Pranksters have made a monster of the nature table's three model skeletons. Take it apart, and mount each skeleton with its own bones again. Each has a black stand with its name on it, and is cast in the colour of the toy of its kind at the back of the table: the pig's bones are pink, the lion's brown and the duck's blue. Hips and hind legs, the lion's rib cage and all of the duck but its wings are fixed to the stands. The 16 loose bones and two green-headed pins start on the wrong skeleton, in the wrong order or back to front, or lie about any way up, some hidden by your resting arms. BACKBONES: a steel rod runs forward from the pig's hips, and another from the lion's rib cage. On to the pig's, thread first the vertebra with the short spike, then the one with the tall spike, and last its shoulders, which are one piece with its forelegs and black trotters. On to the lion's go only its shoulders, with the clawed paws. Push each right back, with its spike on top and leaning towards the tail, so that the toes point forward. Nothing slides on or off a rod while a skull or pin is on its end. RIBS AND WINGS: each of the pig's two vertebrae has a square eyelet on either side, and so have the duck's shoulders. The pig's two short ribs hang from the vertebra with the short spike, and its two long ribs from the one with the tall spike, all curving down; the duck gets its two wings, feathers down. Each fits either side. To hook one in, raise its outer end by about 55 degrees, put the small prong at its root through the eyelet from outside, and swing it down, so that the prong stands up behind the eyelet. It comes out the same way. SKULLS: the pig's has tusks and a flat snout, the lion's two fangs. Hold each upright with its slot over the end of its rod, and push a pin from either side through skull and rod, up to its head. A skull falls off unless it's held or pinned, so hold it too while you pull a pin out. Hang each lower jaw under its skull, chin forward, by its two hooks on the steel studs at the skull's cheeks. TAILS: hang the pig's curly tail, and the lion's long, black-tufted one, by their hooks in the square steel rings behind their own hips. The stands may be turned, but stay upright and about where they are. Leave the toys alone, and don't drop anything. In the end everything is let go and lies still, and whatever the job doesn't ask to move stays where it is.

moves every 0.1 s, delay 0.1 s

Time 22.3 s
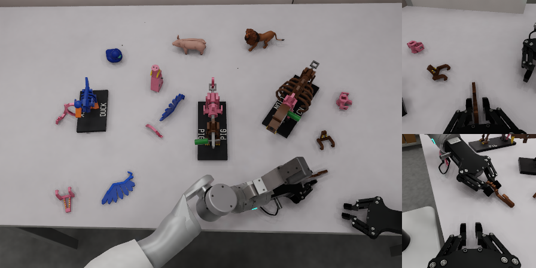C567 R578704292413538531534500594015e626622212 L565705313587538532535499406017e443672244

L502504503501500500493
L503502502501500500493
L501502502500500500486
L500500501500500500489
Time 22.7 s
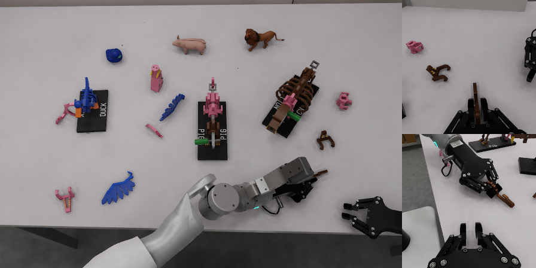C567 R578704292413538531534500594015e626622212 L566707314587538533535500406009e444671245

L499501501500500500495
L499501501500500500495
L499501501500500500495
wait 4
L499491500
L499481500
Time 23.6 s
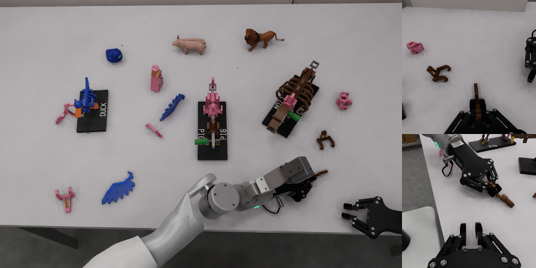C567 R578704292413538531534500594015e626622212 L566706314587538532535500406006e444671246

L500473501
L500473502
L499484502
L499494502
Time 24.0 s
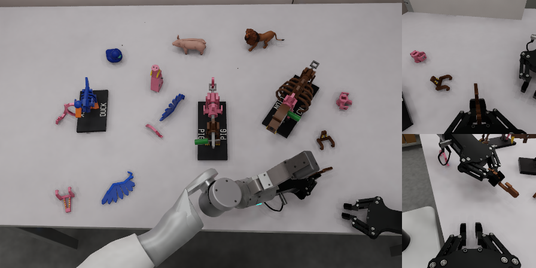C567 R578704292413538531534500594015e626622212 L566698313587538532535500406006e442670246

L498500501
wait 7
R490493503495505507500 L490493502510501501495
R481486506490509514500 L480487503520503503495
R473482505487510518500 L474485501525505504495
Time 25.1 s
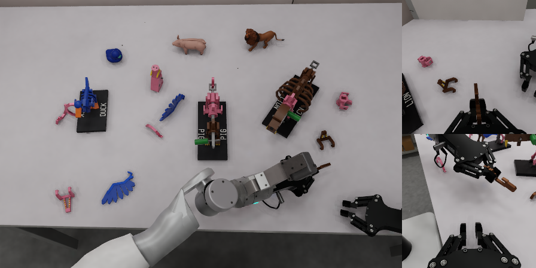C567 R576701294412533534539507592015e626622212 L563695315587535536534510407006e438670247

R471480506486511520500 L473482501528505504495
R470479506486511520500 L472482502528505504495
R470479506485512520500 L473482501528505504495
R470479506485512521500 L472482502528505504495
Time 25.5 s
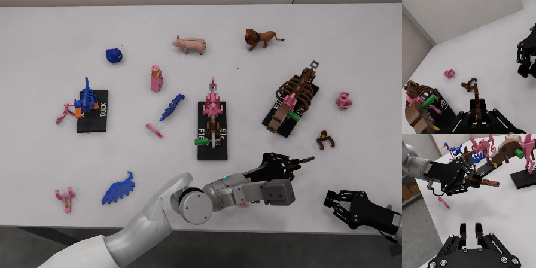C567 R565692298412515546548537580015e626623211 L551688317588523542527549417006e425667247

R470479506486511521500 L472483501528505505495
R470479506486512521500 L472483501528505505495
R469479506485512521500 L472483501527505504495
R469479505485511521500 L472483502527505504495
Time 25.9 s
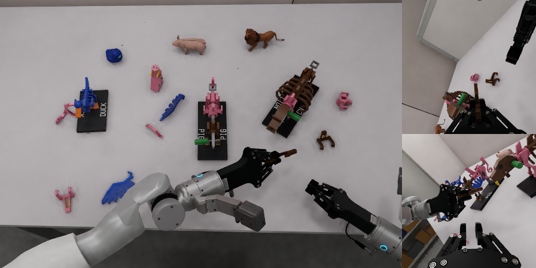C567 R554683302421498561544567560015e625625210 L540680318590510543519580443006e413662247

R469478506486511521500 L472483502528505505495
R469479506485512521500 L471483502528505505495
R470478506485512521500 L471484502527505504495
R470477506486511521500 L472485503526504504495
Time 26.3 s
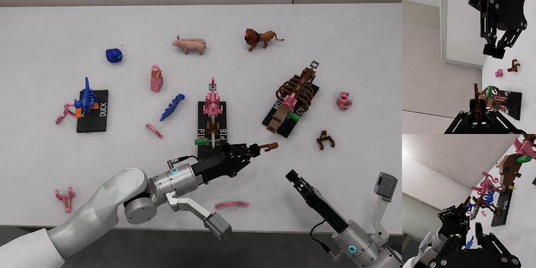C567 R542675306435490576529589536015e624629209 L528672319593496538511597481006e404656247

R470477507486511521500 L473487504525504504495
R474483510490508515500 L480490503519503503495
R478487514495505509500e485529500 L485494504512501503495
R486492515498503504500e488522502 L493497501506501502495
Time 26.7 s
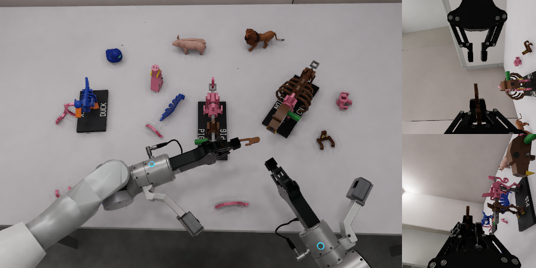C567 R531668311449490586509598517015e620638209 L518667320594489531508599513006e400652247

R491494511 L497499501
R497498506
R499500502
hold
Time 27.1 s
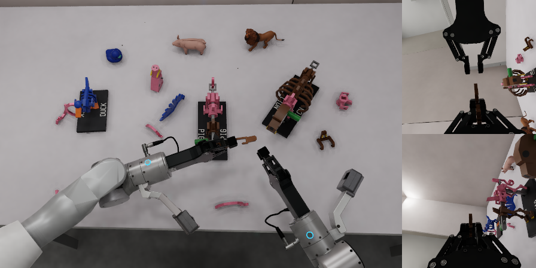C567 R528665315451489587507598516015e617644211 L517666320595489530507599516006e399651247

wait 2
R495500506
R492499511
R494497509
R495498508
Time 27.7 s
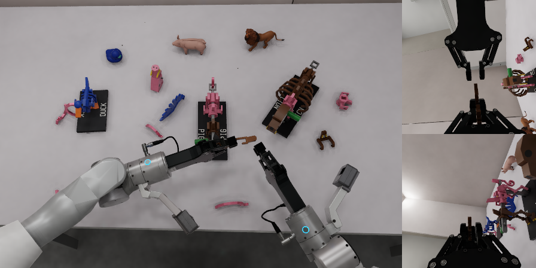C567 R526665317451489587507598516015e615646212 L517666320595489530507599516006e399651247

R495499508
R496499507
R497499504
R497499504
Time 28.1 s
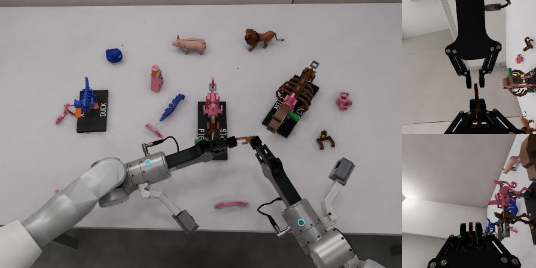C567 R525665320451489587507598516015e614649214 L517666320595489530507599516006e399651247

R497499506
R497500505
R498500504500499500495
R498500503500499500495
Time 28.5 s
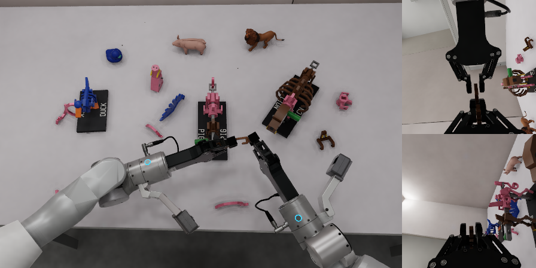C567 R524665322451489586507598516014e613650215 L517666320595489530507599516006e399651247

R500499502500500500487
R500500500500500501489
R500500500500500500495
hold
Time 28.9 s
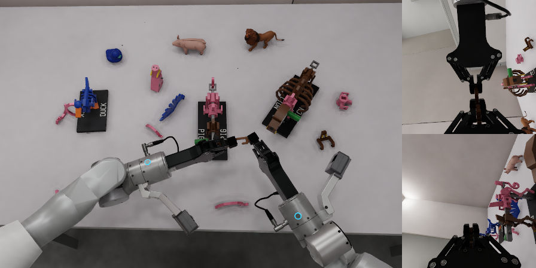C567 R523665323450489586506598517005e613650216 L517666320595489530507598516006e399651247

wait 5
L501500500500500499514
L501500500500500499510
L500501500500500500507
hold
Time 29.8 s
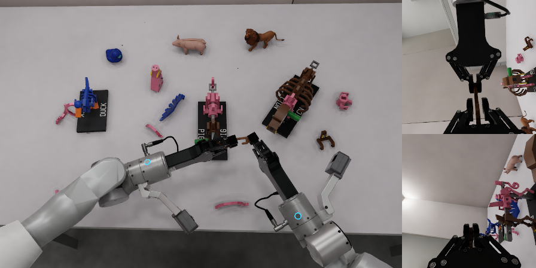C567 R523665323450489586507598516005e613650216 L517666321595488530507598516015e398651247

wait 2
L489501495
L476502490
L470505489
L470504489
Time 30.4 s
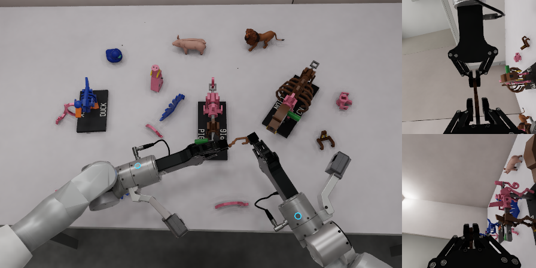C567 R523665323450489586507598516005e613650216 L511667318595488530507598516015e395649244

L482502493
L495500498
L501498499
hold
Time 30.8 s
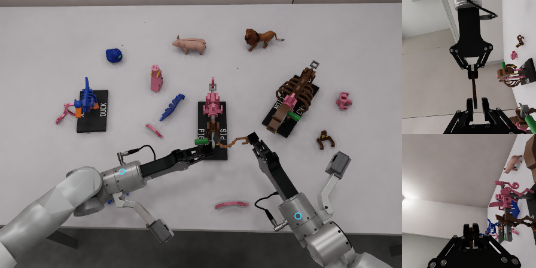C567 R523665323450489586507598516005e613650216 L504668317595489530507599516015e391647241

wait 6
R511497505
R522494511500500499495
R534493522501502495495
R540492530501502492495
R534494534501503489495
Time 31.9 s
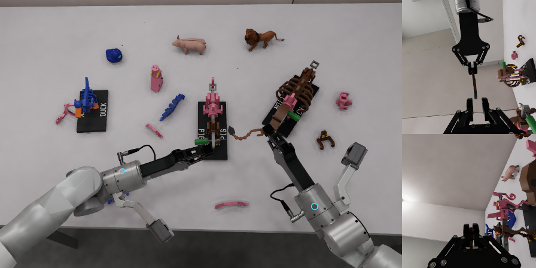C567 R533663328451491586511598516005e616645216 L504668316595489530507598516015e391647241

R526496534501504487495e499498509
R516497527500503490495e497503508
R512497521500503493495
R512500525500504489495
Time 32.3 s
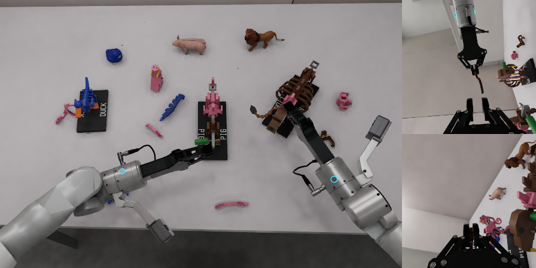C567 R543662340454500589527595514005e617643220 L504668316595489530507598516015e391647241

R515501532500505486495
R518499538499506485495
R520500541498507483495
R517498535498506486495
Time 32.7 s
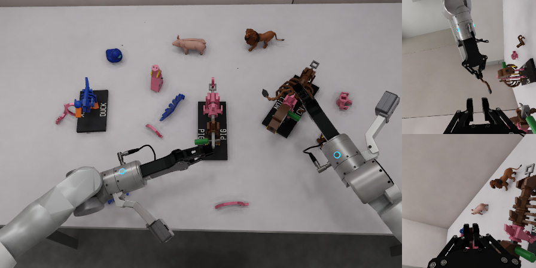C567 R551664353462511592548587509005e615643228 L504668316595489530507598516015e391647241

R512497527498505490495
R511499523498504491495
R510499523499504491495
R517500532497507487495e484503524
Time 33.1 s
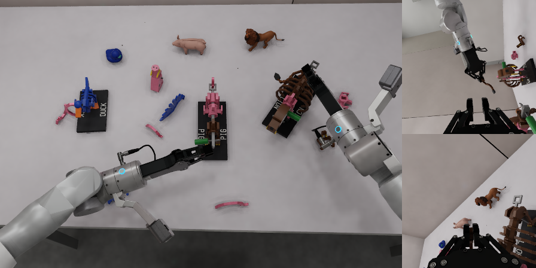C567 R557664364472520594562578502005e611643237 L504668316595489530507598516015e391647241

R521502541495510483495
R520498540496510485495
R516498534497508488495
R513499525497506490495
